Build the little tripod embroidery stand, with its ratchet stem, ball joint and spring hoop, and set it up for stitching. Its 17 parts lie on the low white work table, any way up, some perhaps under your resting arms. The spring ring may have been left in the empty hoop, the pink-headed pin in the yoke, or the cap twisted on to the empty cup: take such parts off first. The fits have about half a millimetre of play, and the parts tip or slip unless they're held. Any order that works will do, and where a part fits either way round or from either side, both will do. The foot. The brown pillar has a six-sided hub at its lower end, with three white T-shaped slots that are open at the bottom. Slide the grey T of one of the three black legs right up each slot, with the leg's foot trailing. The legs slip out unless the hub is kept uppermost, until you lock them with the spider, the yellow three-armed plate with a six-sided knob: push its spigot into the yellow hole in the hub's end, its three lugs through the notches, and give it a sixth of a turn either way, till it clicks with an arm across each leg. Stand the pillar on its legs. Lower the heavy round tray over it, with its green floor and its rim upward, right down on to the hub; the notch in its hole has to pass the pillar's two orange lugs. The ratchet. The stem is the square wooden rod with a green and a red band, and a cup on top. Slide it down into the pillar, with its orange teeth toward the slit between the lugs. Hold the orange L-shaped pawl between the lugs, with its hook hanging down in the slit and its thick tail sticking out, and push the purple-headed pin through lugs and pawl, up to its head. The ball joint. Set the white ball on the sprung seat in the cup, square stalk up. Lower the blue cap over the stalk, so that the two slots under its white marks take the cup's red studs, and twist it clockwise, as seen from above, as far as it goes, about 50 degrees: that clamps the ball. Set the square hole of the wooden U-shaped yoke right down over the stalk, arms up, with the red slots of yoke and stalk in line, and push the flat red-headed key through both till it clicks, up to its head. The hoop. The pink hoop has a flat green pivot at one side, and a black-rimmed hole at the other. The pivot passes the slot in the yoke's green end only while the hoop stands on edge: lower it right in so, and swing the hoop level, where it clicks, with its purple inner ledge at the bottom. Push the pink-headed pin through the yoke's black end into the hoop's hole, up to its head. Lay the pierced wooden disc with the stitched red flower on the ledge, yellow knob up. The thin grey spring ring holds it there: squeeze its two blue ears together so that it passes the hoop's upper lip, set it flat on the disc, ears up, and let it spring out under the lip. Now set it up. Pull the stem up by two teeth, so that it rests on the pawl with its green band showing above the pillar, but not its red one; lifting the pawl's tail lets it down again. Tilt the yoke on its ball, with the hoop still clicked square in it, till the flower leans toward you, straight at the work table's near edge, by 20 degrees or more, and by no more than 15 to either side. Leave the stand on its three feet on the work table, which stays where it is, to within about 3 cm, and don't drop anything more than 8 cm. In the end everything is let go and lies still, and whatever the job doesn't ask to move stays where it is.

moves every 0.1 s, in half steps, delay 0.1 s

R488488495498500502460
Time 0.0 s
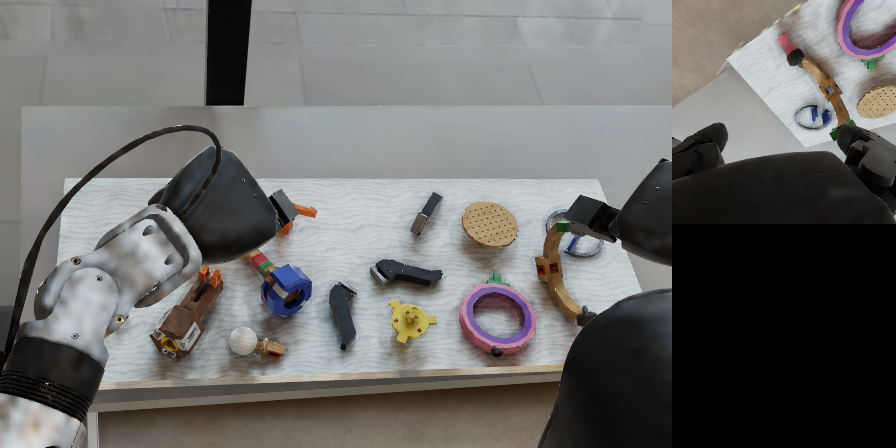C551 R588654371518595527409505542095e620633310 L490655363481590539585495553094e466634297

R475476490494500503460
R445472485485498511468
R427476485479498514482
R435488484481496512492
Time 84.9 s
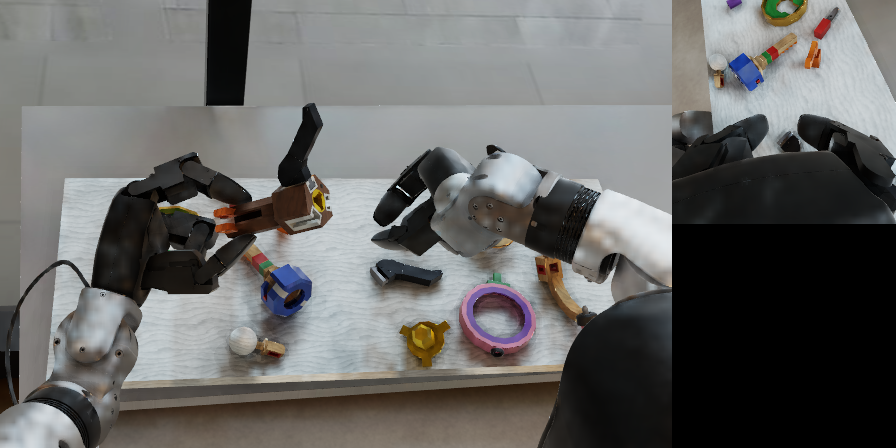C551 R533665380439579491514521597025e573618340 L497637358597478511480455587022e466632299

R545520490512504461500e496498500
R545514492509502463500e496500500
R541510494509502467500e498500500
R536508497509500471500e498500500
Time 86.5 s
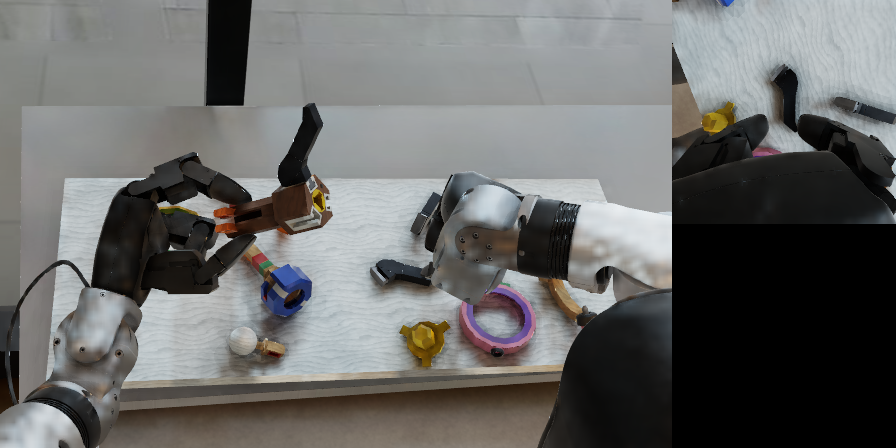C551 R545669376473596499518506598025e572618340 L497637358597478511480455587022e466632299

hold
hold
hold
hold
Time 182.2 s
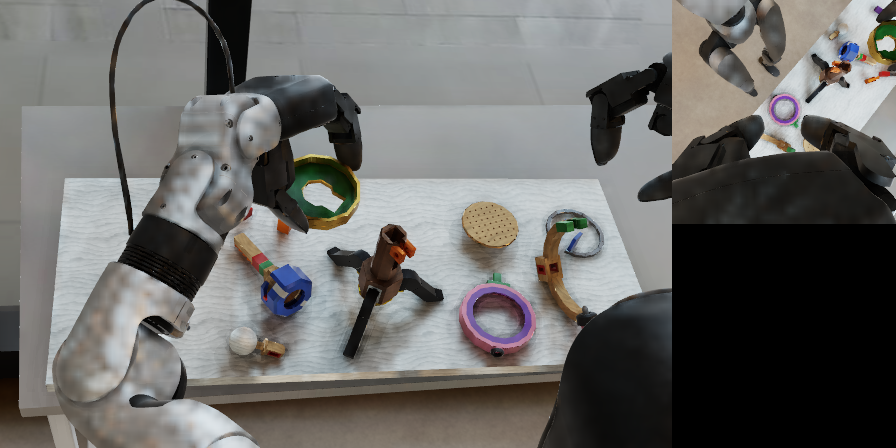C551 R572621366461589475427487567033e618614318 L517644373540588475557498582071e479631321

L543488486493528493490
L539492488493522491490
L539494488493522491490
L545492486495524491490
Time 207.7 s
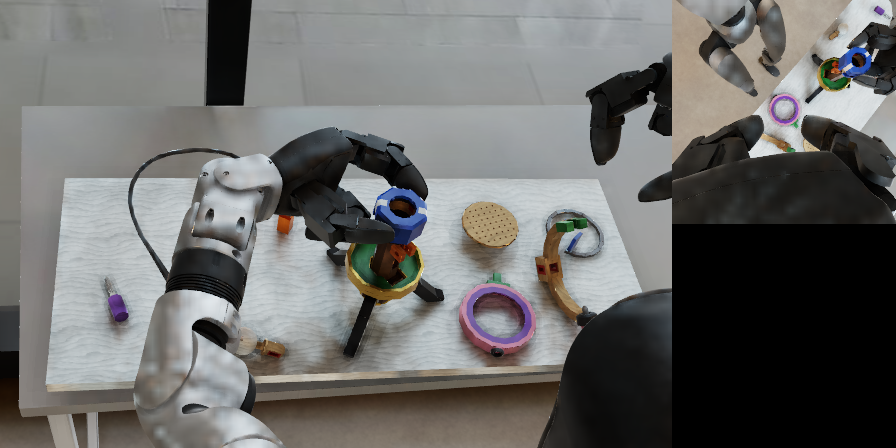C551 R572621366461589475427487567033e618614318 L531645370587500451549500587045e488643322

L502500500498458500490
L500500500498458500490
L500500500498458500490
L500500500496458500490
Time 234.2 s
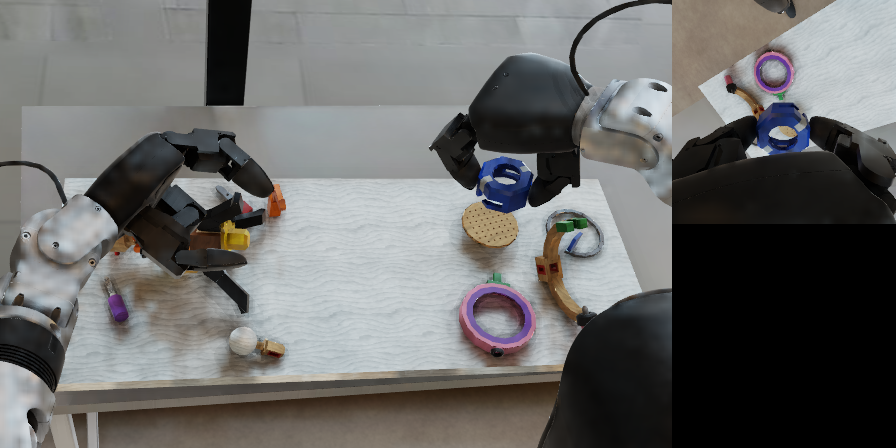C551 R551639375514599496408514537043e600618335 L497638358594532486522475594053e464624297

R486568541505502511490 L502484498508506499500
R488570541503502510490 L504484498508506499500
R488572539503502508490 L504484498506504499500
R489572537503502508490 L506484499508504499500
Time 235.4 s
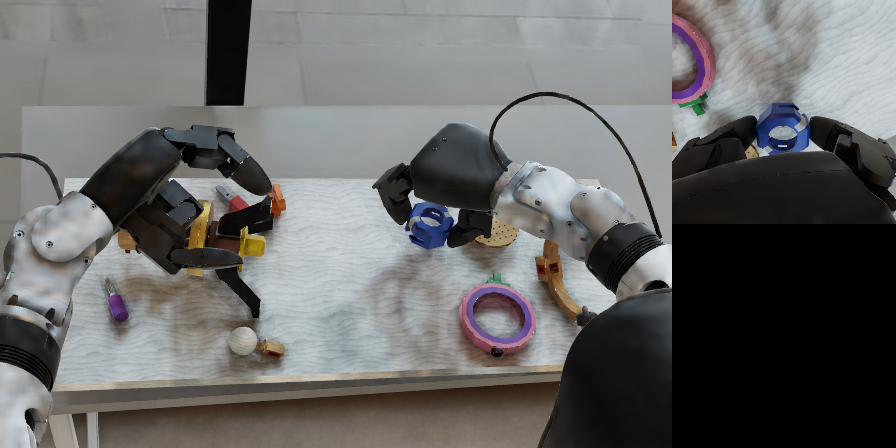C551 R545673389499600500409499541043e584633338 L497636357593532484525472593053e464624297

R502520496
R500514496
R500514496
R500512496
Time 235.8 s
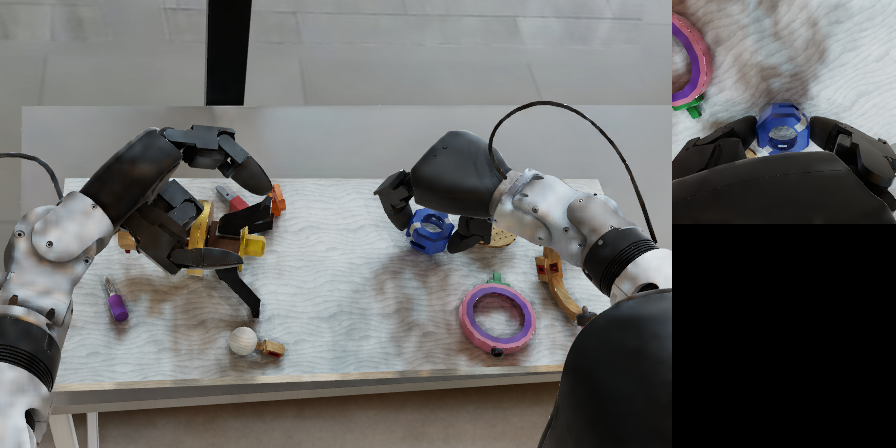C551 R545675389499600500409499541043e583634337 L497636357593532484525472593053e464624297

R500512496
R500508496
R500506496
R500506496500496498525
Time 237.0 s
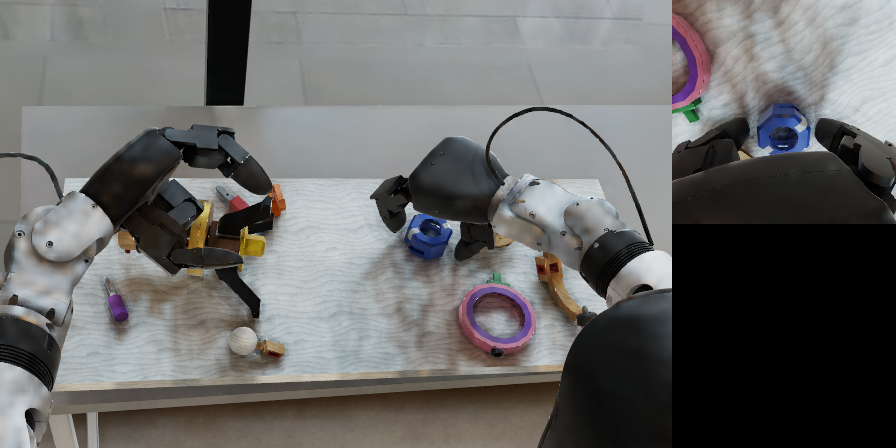C551 R545676389500600500408500540059e583634337 L497636357593532484525472593053e464624297

R500488500500500500505
R500478500500500500505
R498480500500500500505
R494478499500500502505
R494474501500500504505
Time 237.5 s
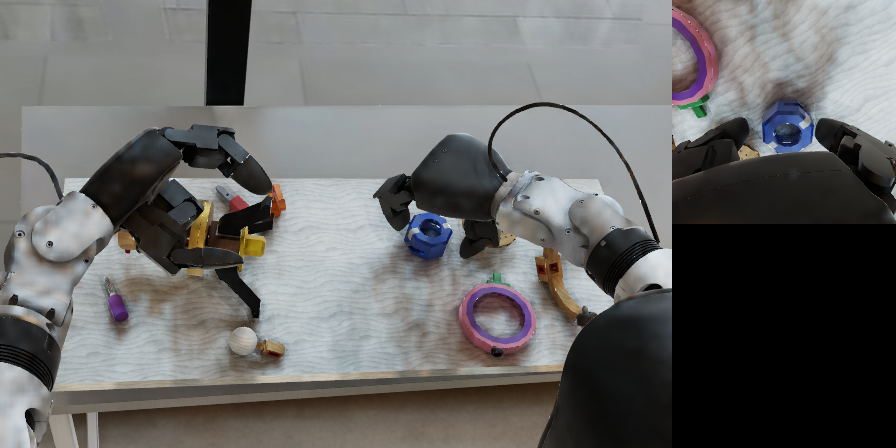C551 R546675388502600500408502539059e585633337 L497636357593532484525472593053e464624297

R496472502502500504505
R496474502502500504505
R494474501502502504505
R494474501500502504505
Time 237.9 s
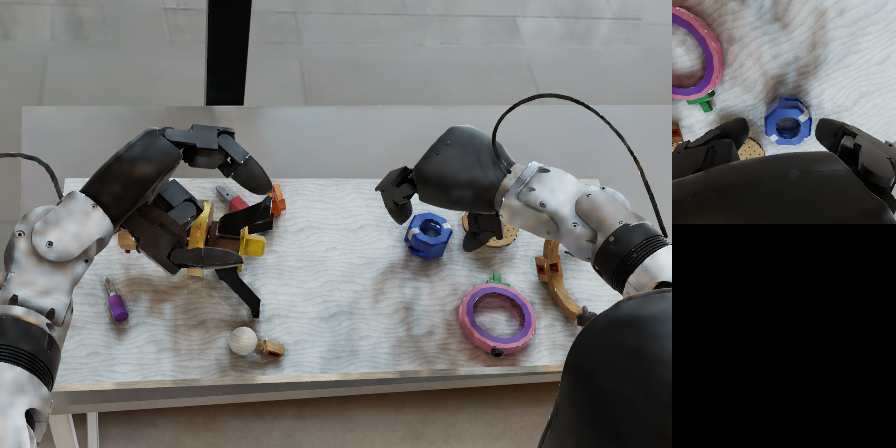C551 R546672388502600500408502539059e586632337 L497636357593532484525472593053e464624297

R494476503
R496482504
R496488502
R496490502
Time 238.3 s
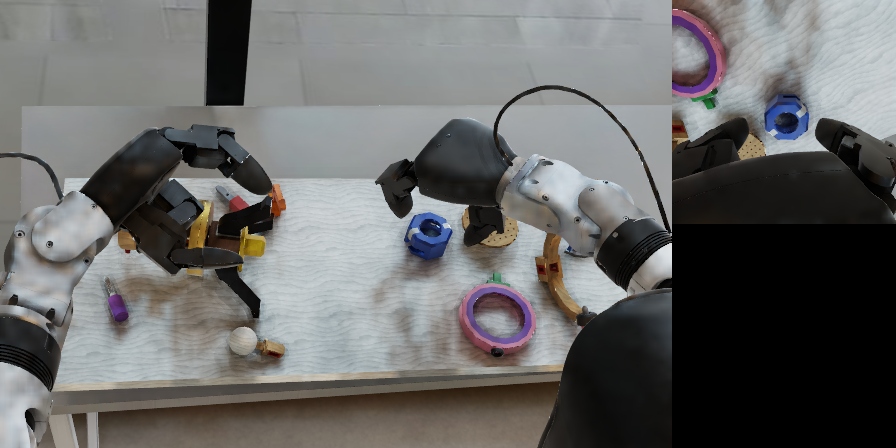C551 R546670388502600500408502539060e587631338 L497636357593532484525472593053e464624297

R496490502
R498492502
R498494502
R498496502
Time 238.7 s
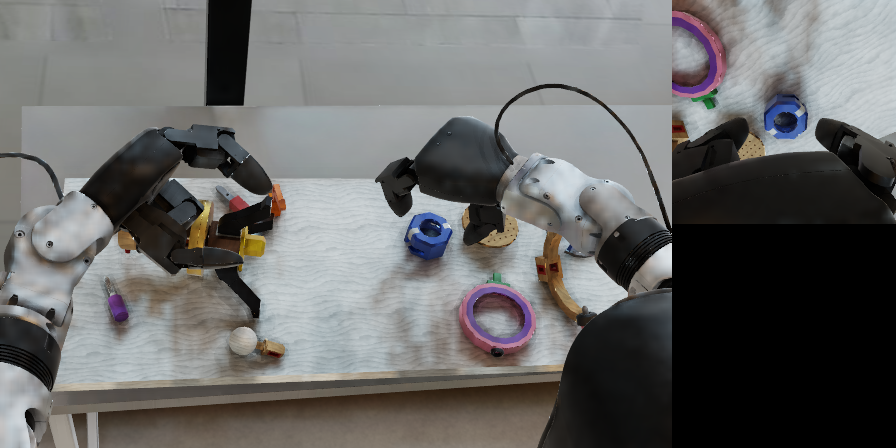C551 R545669388501600500408501540060e587631338 L497636357593532484525472593053e464624297

hold
hold
hold
hold
L482500504508498505484
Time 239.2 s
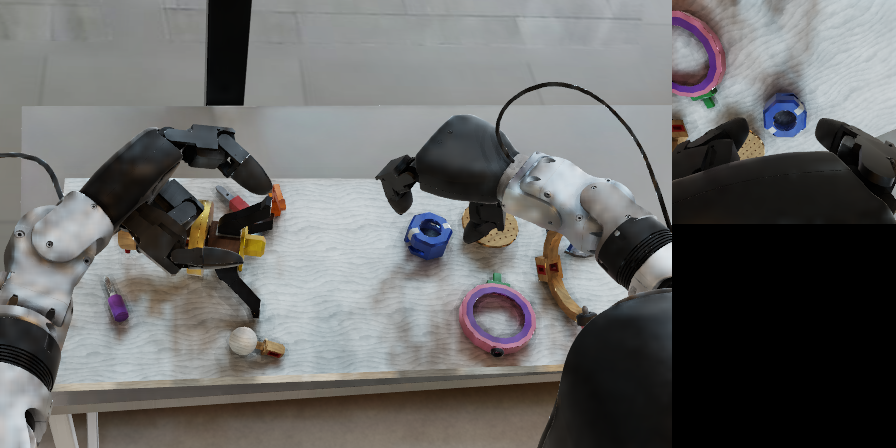C551 R545669389501600500408501540060e587631338 L497636357593532484525472593053e464624297

L465502509513496509484
L455508510524492518489
L455516510530490525494
L461522508534488525500
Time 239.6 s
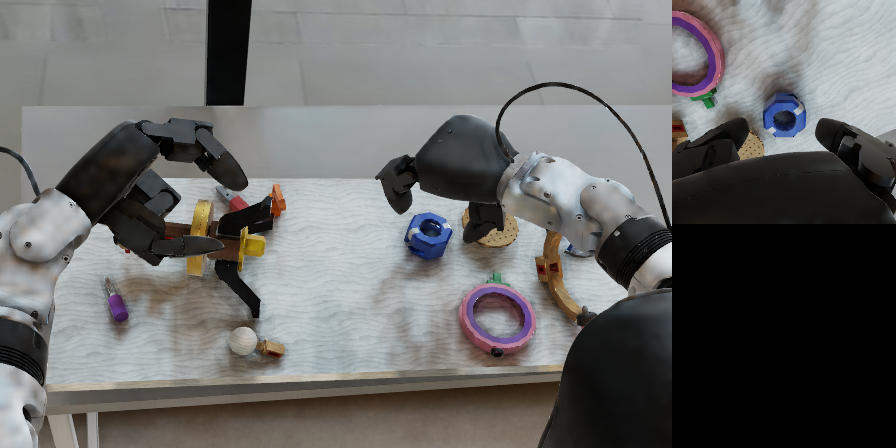C551 R545669389501600500408501540060e587631338 L491637359591540493524463590042e464626298

L465526509534486523500
L469526505534484523500
L471526505534482523500
L475530506532480523500
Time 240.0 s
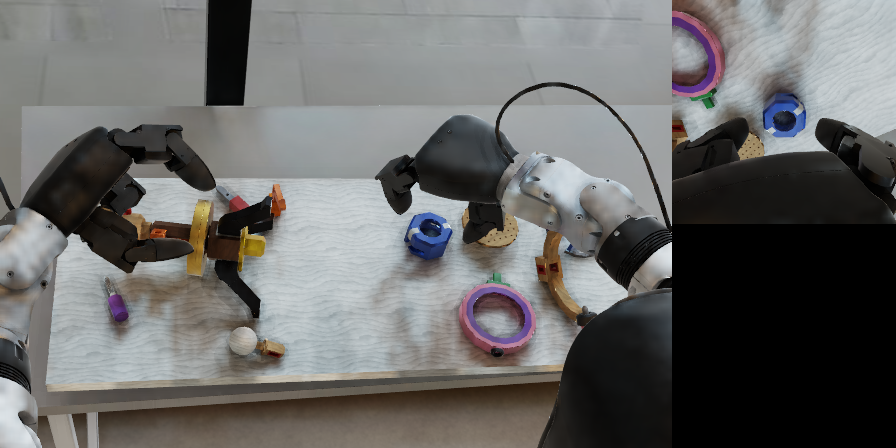C551 R545669389501600500408501540060e587631338 L485641361585551512520447583042e464628297

L477530506532478521500
L479532506530476521500
L481534506528476521500
L483536508526474520500
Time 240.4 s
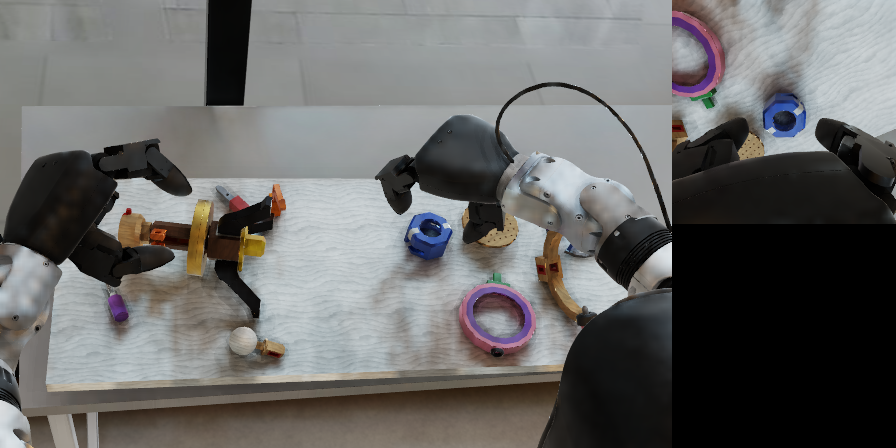C551 R545669389501600500408501540060e587631338 L481646363575556535515434574042e464630295

L483538508524472520500
L483542510522470522500
L485542513520468522500
L486548517516468524500
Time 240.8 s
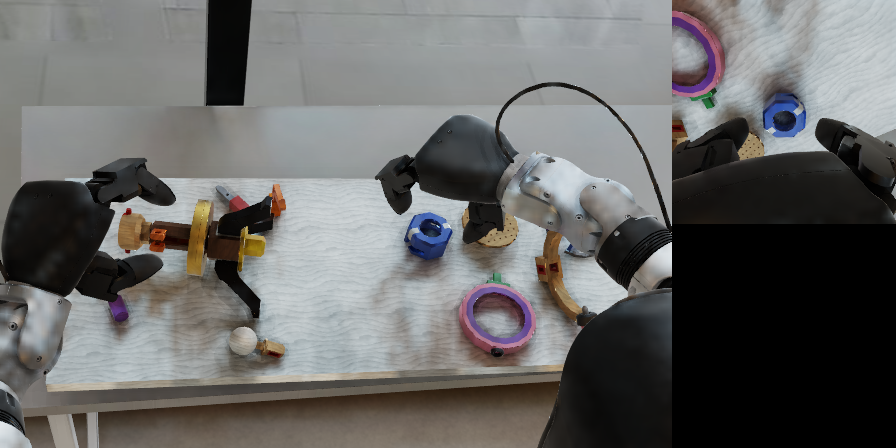C551 R545669389501600500408501540060e587631338 L478652364561557556510425566042e465633294

L486550519512466523500
L488552523508468523500
L492550523502474520500
L494548522498480518500
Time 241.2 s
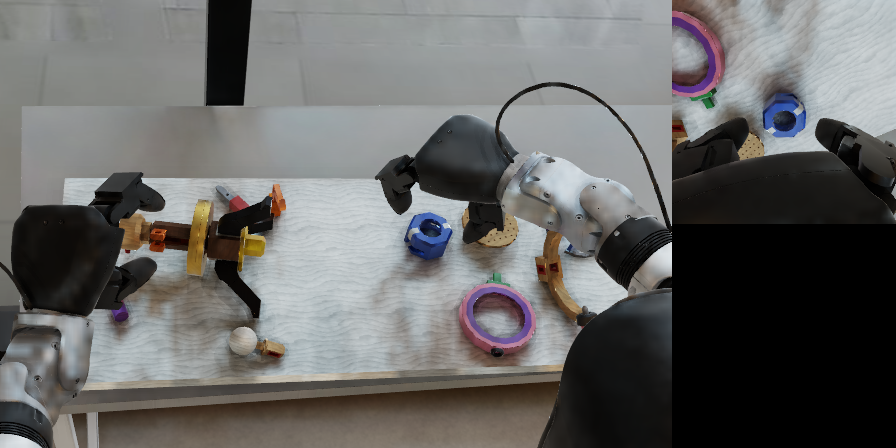C551 R545669389501600500408501540060e587631338 L476660369542558570505422562042e466637294

L497538516499486514500
L497532512497490510500
L501526510497496508500
L503522510497498506500
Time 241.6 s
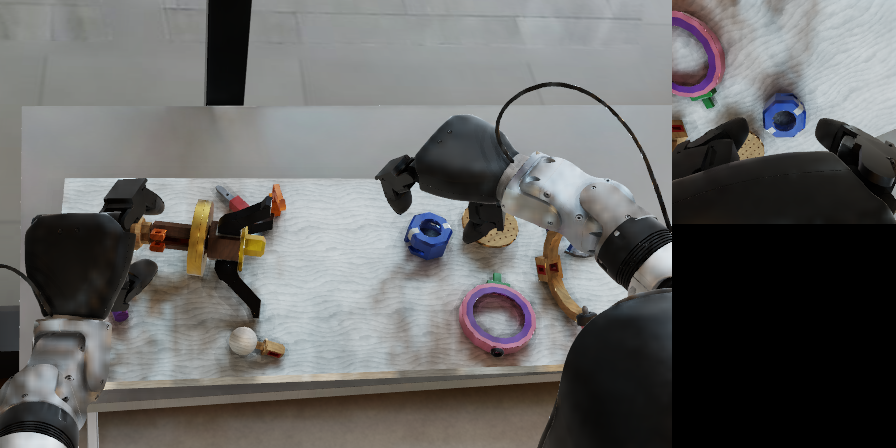C551 R545669389501600500408501540060e587631338 L476664372535559573504422562042e468640296

L505522509497500506500
L505520509495500506500
L505520509497500506500
L505518507495500506500
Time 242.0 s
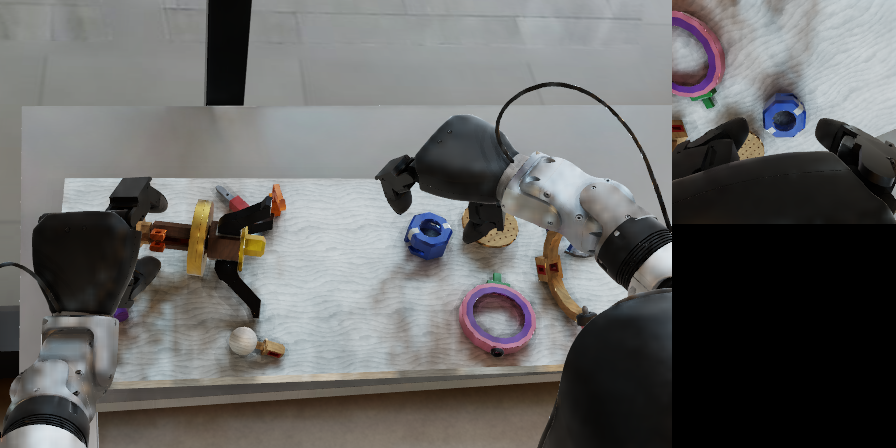C551 R545669389501600500408501540060e587631338 L476666374533560573504422562042e469642298

L504516502
L504510498
L504510496
L506510497
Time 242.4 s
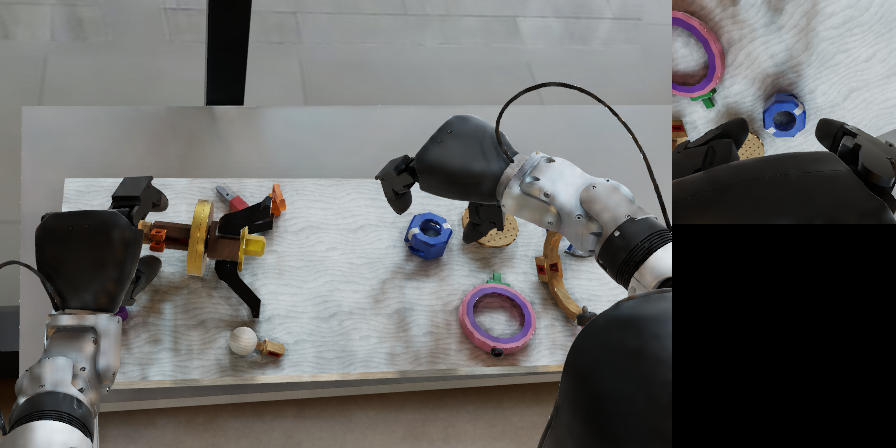C551 R545669389501600500408501540060e587631338 L476667375532560573504422562042e470642299

L506510497
L504508496
L502504498
hold
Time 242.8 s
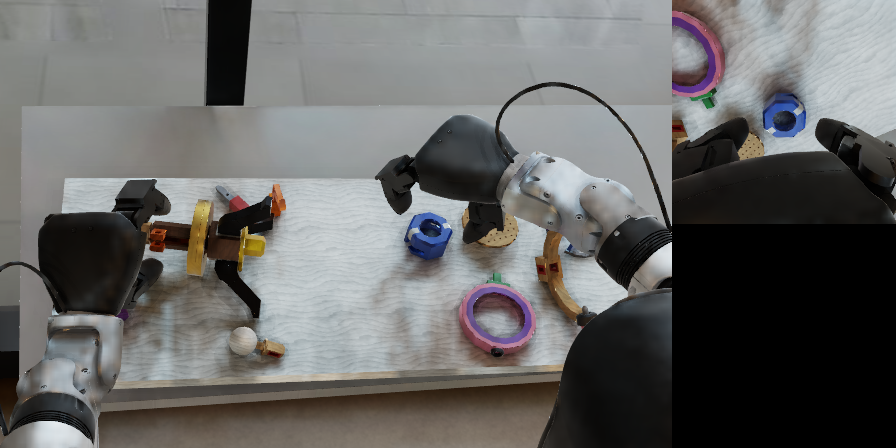C551 R545669389501600500408501540060e587631338 L477668375532561572506423563042e470643299

hold
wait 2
L503508508
L505512514
L507512517
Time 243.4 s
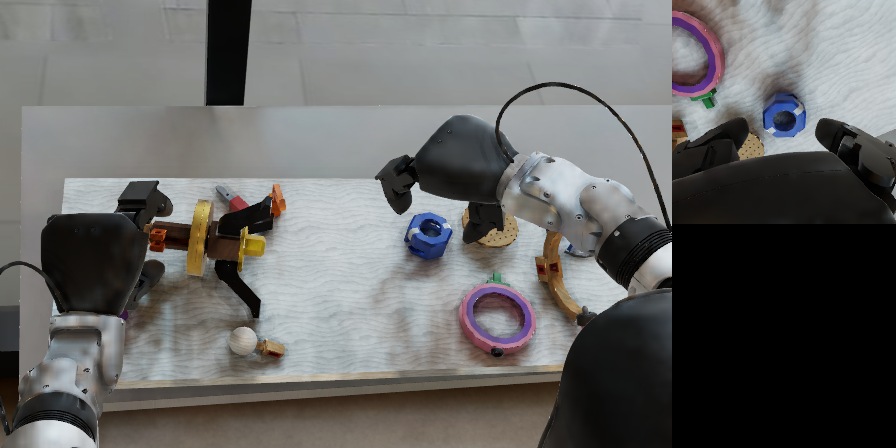C551 R545669389501600500408501540060e587631338 L478669376532562572506423564042e471643300

L505510512
L505510512
L505508511
L505506511
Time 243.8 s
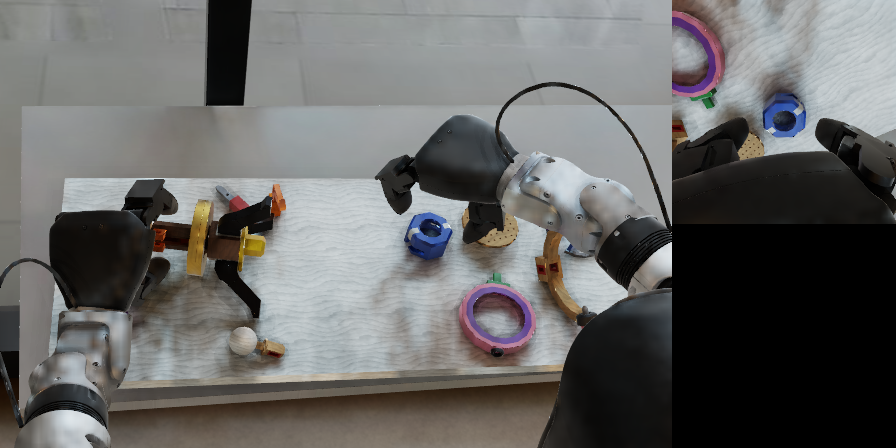C551 R545669389501600500408501540060e587631338 L478671378532562571506423564042e473645303

L505504509504500498500
L505504509
L503504506
L502500504
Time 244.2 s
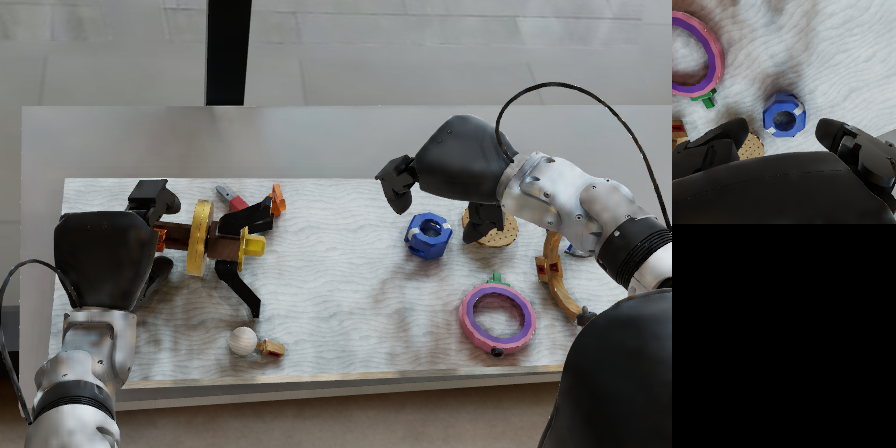C551 R545669389501600500408501540060e587631338 L479672379532561572505423563042e474646305

L504498502
L506498503500502500460
L504496502500502500460
L504498502500502500474
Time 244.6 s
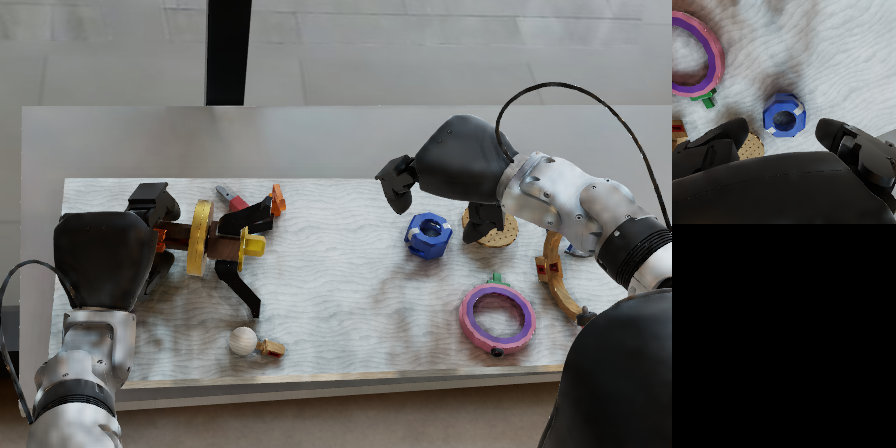C551 R545669389501600500408501540060e587631338 L479672379532561572506423563023e475646305

L504498502500502500481
L502498500500502500481
L502498500500500500481
hold
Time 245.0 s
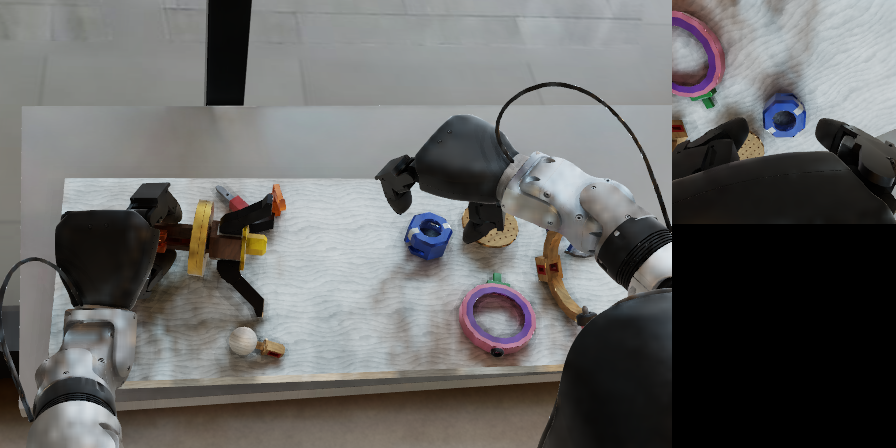C551 R545669389501600500408501540060e587631338 L479672379532562572506423563023e475646305

hold
L496500500
L496500500
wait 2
L502486498503500514490
L506474497503500528490
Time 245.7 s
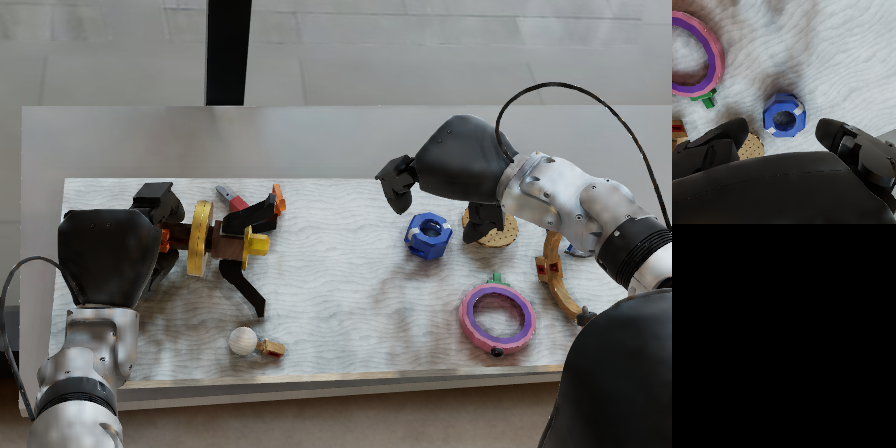C551 R545669389501600500408501540060e587631338 L479672379531562572508423563023e474645304

L518466496505500537490
L526462498505500537490
L528462499504500539490
L528462499504502539490
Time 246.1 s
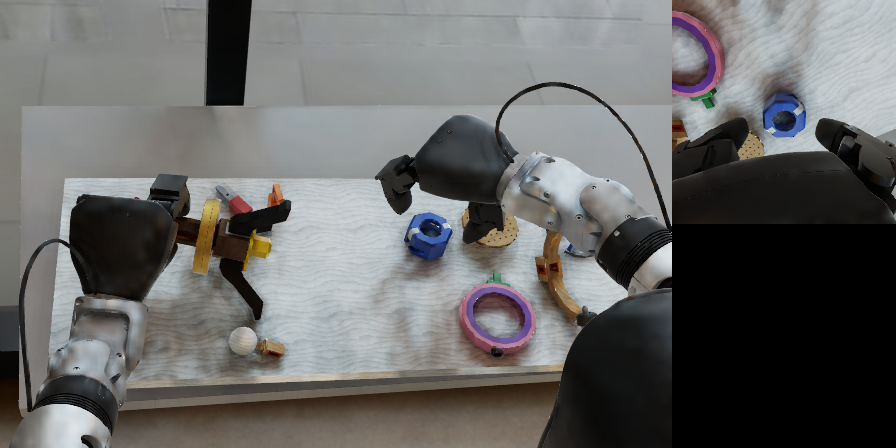C551 R545669389501600500408501540060e587631338 L481666378515567573525426563023e470641301

L528462497504502539490
L528464497506500541490
L530466497506500541490
L532466499506500541490
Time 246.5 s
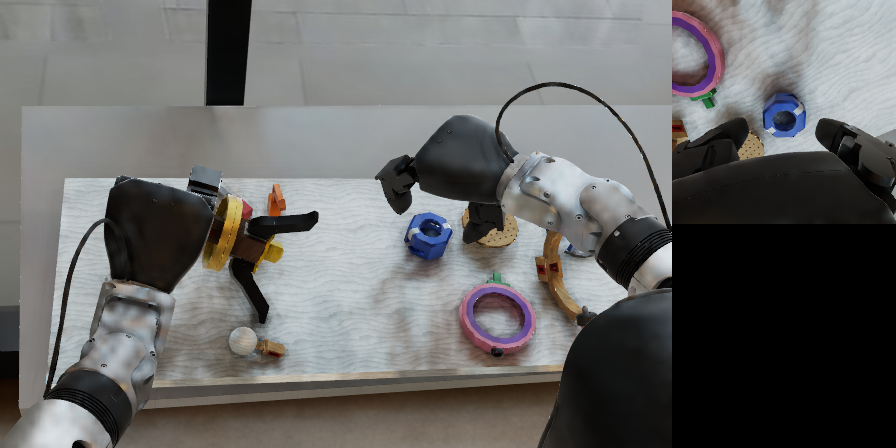C551 R545669389501600500408501540060e587631338 L485661377500568574542433561023e468638300

L532470499506500541490
L532472499506500541490
L532476497506500541490
L534478497504500541490
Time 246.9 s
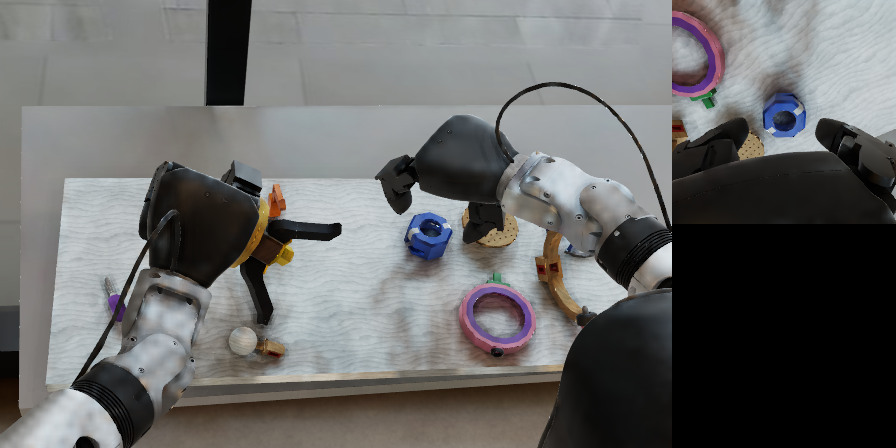C551 R545669389501600500408501540060e587631338 L491658377484564575557444560023e468636302

L534480497504500541490
L534484497506500541490
L534488497506498541490
L534490497506498541490
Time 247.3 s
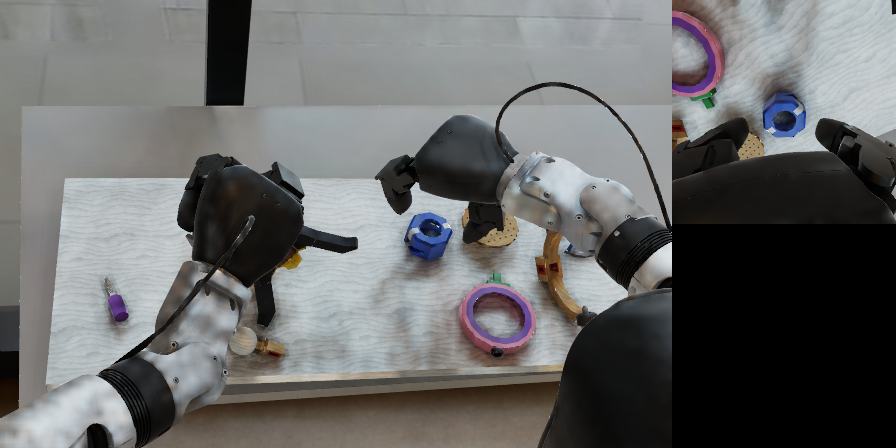C551 R545669389501600500408501540060e587631338 L496655376469557576570459559023e469634305

L536494497504498541490
L536496497504498541490
L536500497504498541490
L535502495504498541490
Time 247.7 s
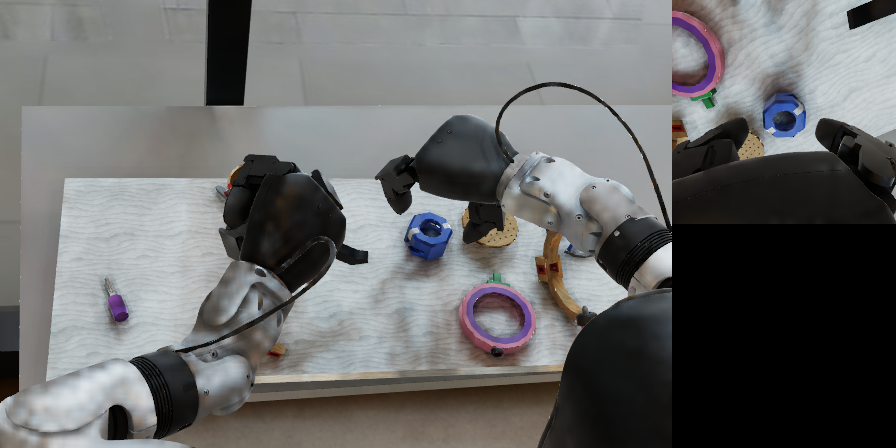C551 R545669389501600500408501540060e587631338 L503654376456546577578476558023e471634310

L532504497503498538490
L528506497503498534490
L522508498501498528490
L514506497500498518490
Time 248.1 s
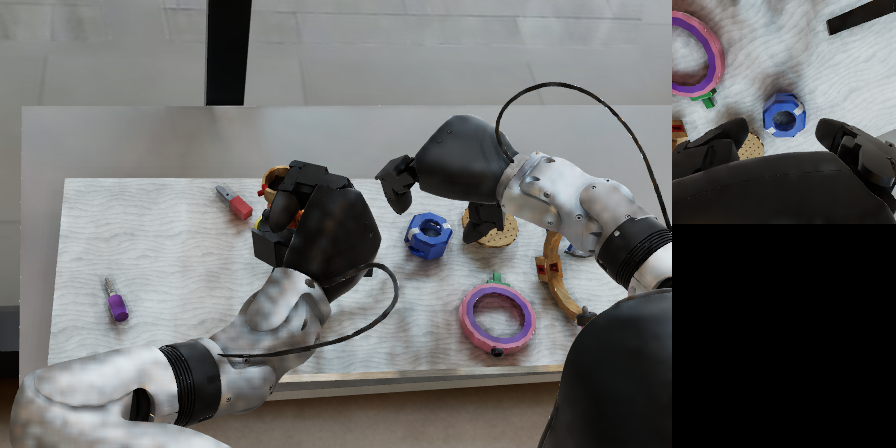C551 R545669389501600500408501540060e587631338 L508654376448534578581490558023e473634314

L512506497501498516490
L512508497500498518490
L516508499500498520490e514490521
L516508499500498520490e516488524
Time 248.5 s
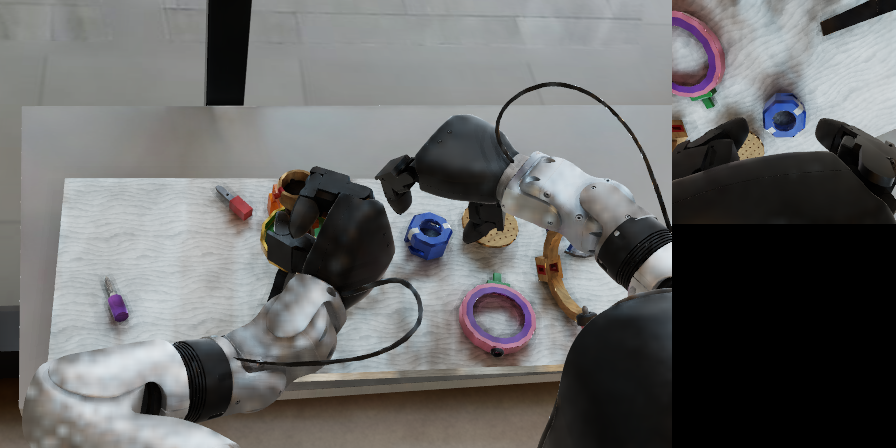C551 R545669389501600500408501540060e587631338 L510655376445528579582498558023e475634316

L510506499501498514490
L504504498501498506490
hold
hold
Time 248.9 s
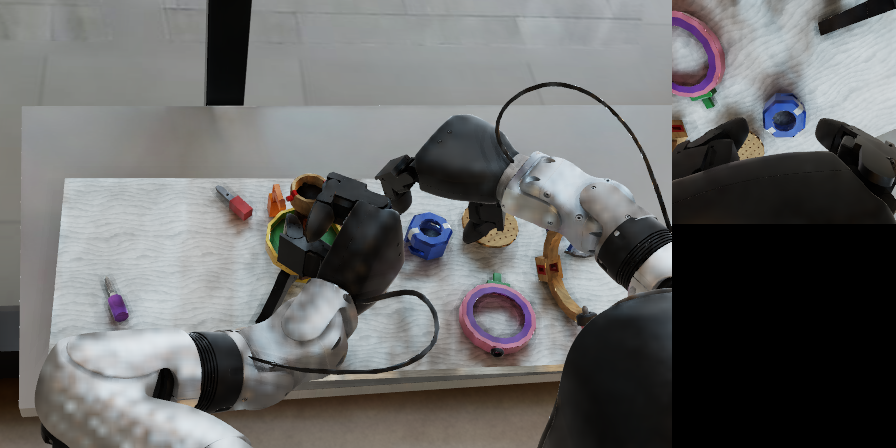C551 R545669389501600500408501540060e587631338 L512655375444525579582503557023e476633318

hold
R504482498
R506464497
R509440491 L506488499
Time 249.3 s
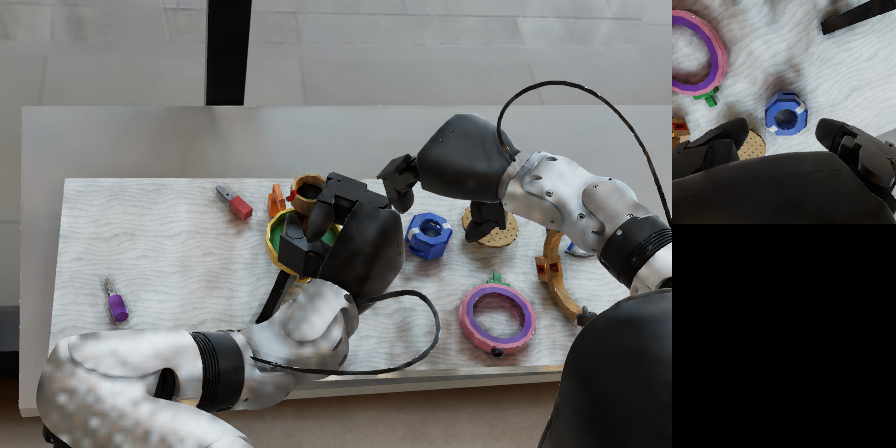C551 R546666389502600500408502540060e589630338 L512655375443524579581503558023e477633318

R513428487 L512474497
R509444487 L514474495
R518448480 L533468495504496498490e520480526
R532446475 L547464494508488499490e539484540
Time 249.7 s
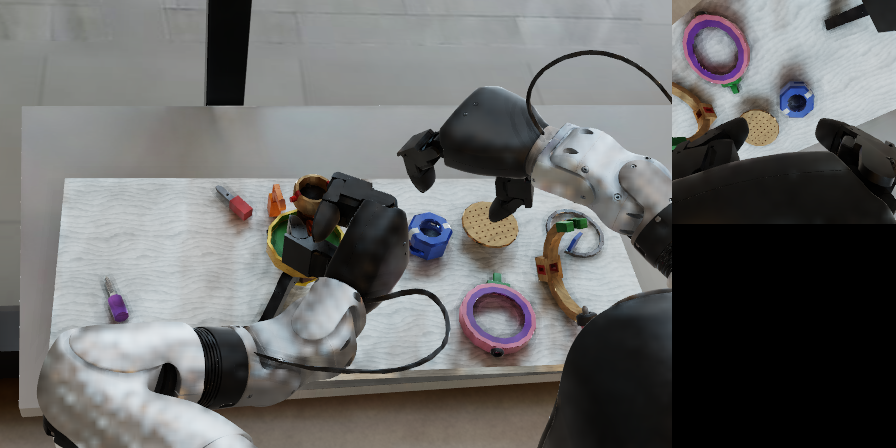C551 R549656387502600500408502540060e595626336 L512654374439525575579507561023e479632320

R537442473 L555464491508488499490
R541456466 L557476487508486499490
R552468463 L561482488508484501490
R554476463 L563482492510486501490
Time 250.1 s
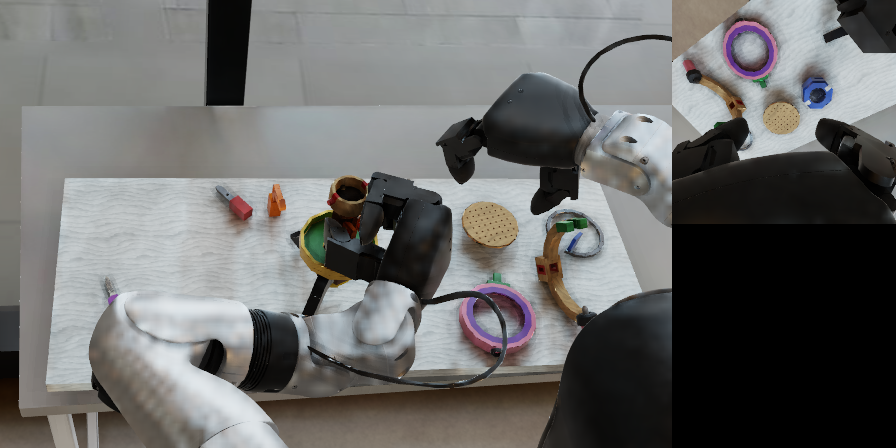C551 R560648382502600501409502541060e604623332 L524652372433524570573507568023e487631327

R552486459 L542490498510488501490
R558496457 L526506498508490501490
R558500461 L520510500508494499490
R549502464500496504500 L514500503508500499490
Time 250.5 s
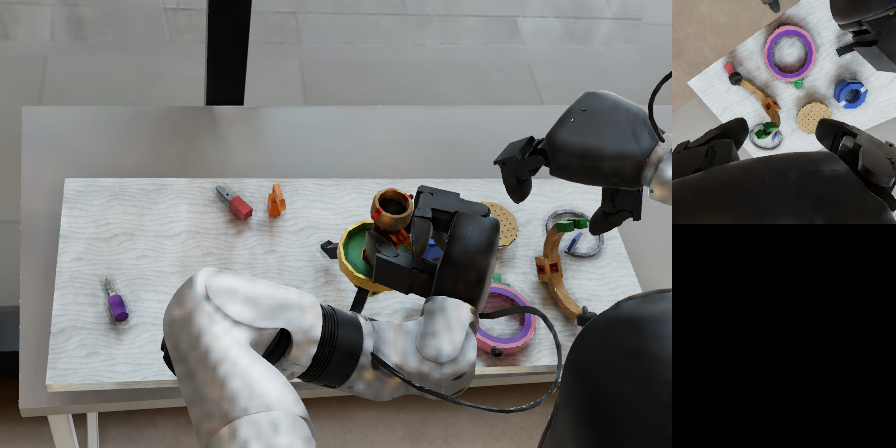C551 R571647375502600500409502541060e613621325 L530653371427521565568506573023e496631331

R541504470 L506494505506502499490
R536504475 L506488505506502499490
R530504481 L506486505506502497490e513476509
R523502486 L508486505506504497490e517472510
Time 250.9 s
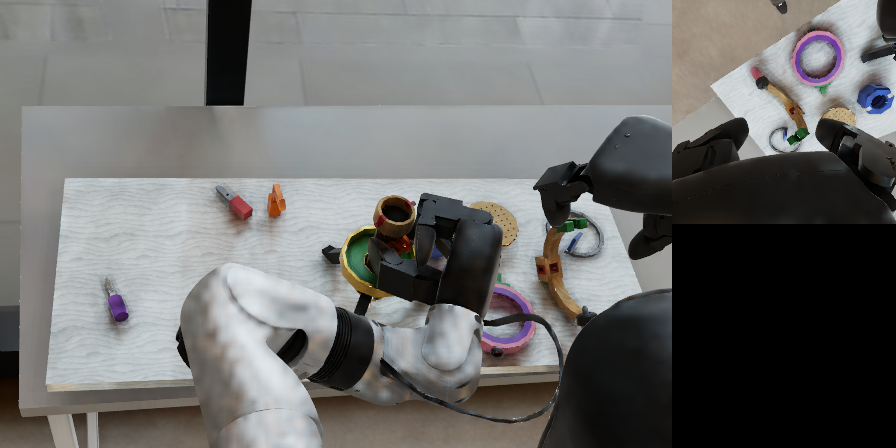C551 R578648371502600500408502539060e617619319 L530654371426520565567506574023e499630332

R519502488 L506488505
R517500490
R517500490 L502496502
R517500492 L502496502
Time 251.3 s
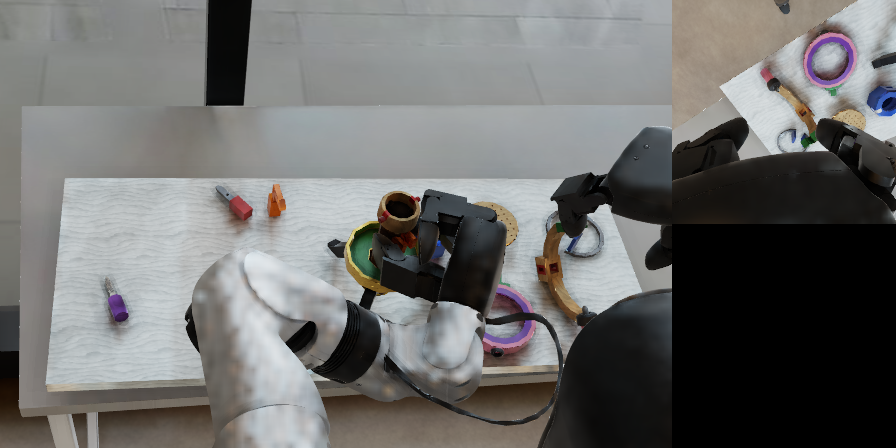C551 R581648369502600500408502539060e619618316 L530653371428520566568504573023e501628333

R517500492 L502496500e515478507
R517500492 Le517478508
R515500493
R508498497 L494506499
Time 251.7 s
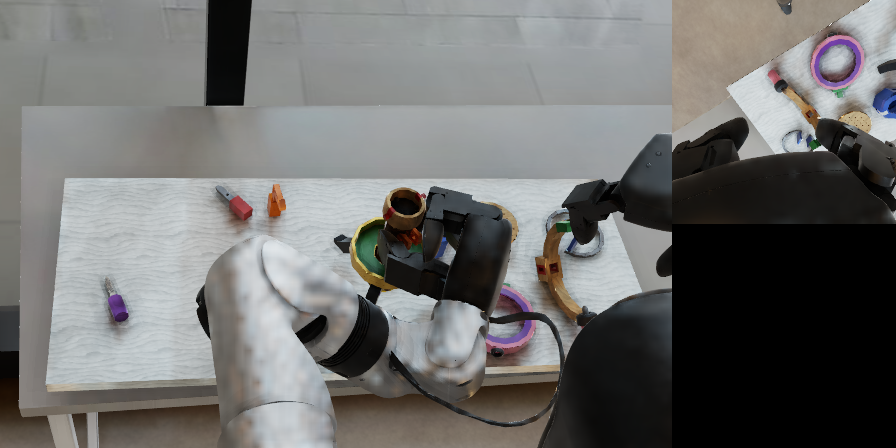C551 R583649367502600500408502538060e620618315 L531652371428520567569503573023e502626333

R506498499
R504500500
R504500500
R506500501
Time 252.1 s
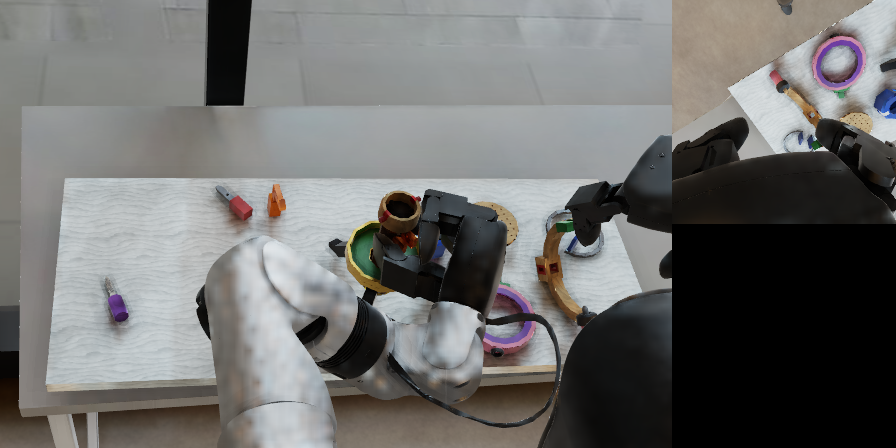C551 R583648367502600500408501538060e620618314 L531653371428520566568504573023e502626333

R506500501
hold
hold
hold
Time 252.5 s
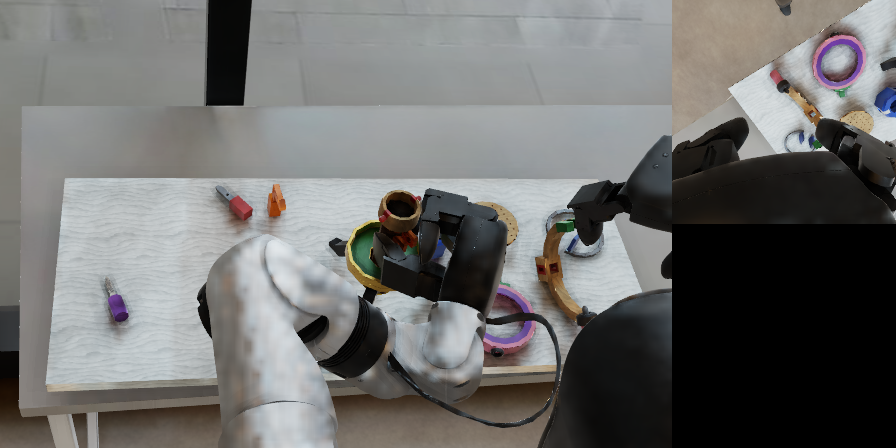C551 R584648367501600500408501539060e620618314 L531652371428520566568503573023e503626334

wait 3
L500506502
L500512502
L500512500498500500490
L500512500
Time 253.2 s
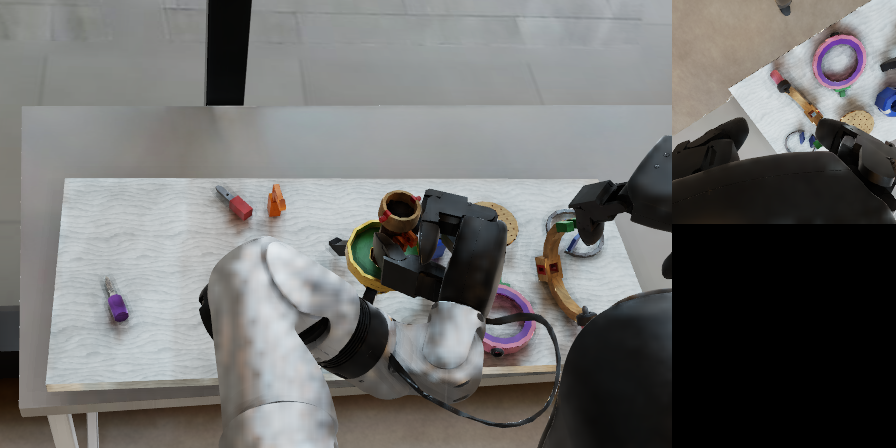C551 R584648367501600500408501539060e620618314 L531653371428520566568503573023e503626334

L500512500e514496503
L500514500498500502490e518494504
L498512500
L494510499
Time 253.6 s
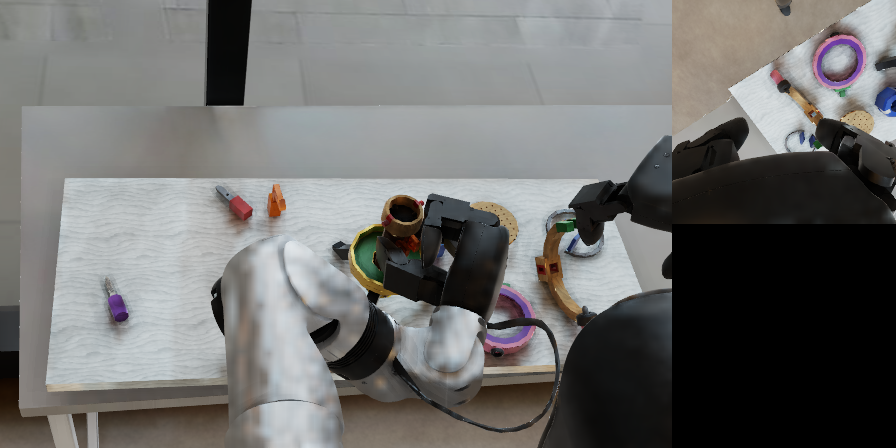C551 R584648367501600500408501539060e620618314 L531655371428520567569504573023e505626334

L496504500
L498504500
L498504500
L498504500
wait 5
L500500500500500500525
L500498500500500500525
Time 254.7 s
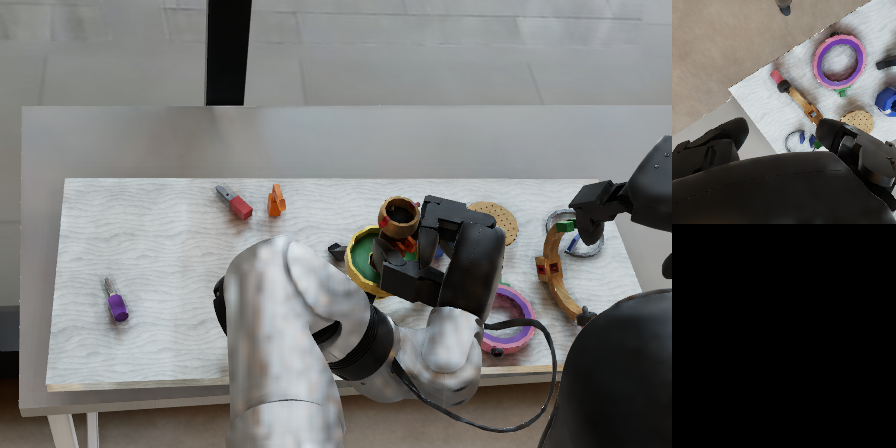C551 R584648367501600500408501539060e620618314 L531655371428520566568504573023e505626334

L507498493500500500520
L513496487500500500514
L520492482500500500510
L522490482502502500507e528486503
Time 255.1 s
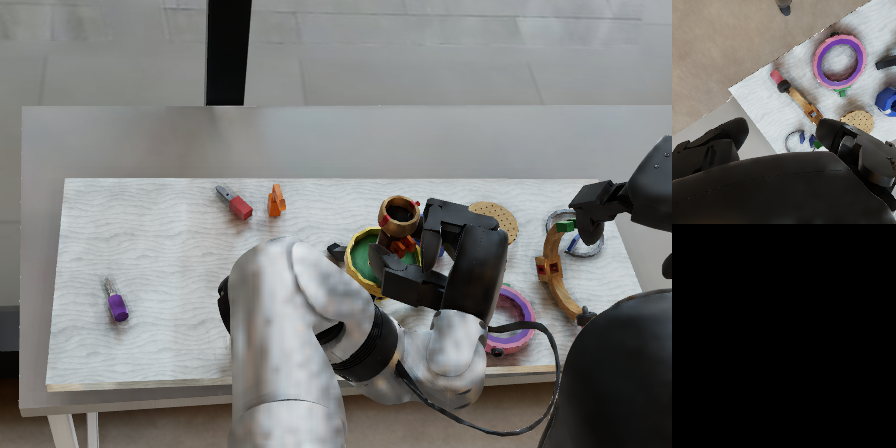C551 R584648367501600500408501539060e620618314 L532655370427520566568505574036e507625334

L520490484502500500506e526486502
L511496489500500500506
L507500489500500500505
L511496489500502500505
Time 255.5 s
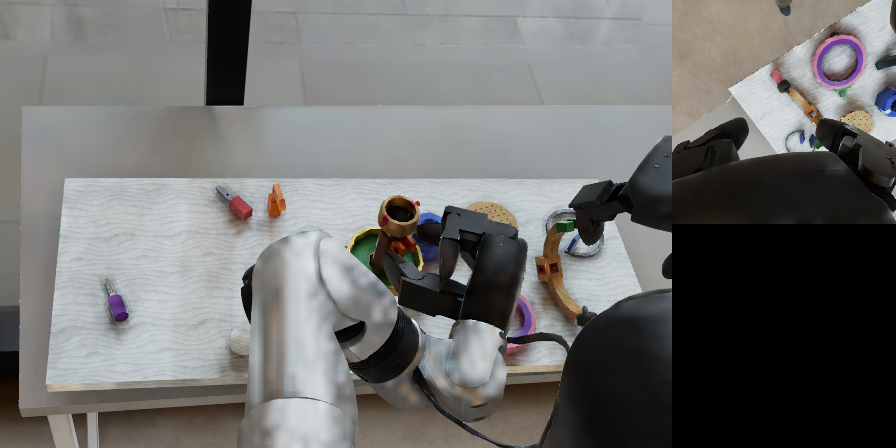C551 R584648367501600500408501539060e620618314 L535654368427520565567504574038e510624334

L513494487502502500505
L513494487500500500505
L513494491502500500505
L509494495502502500505
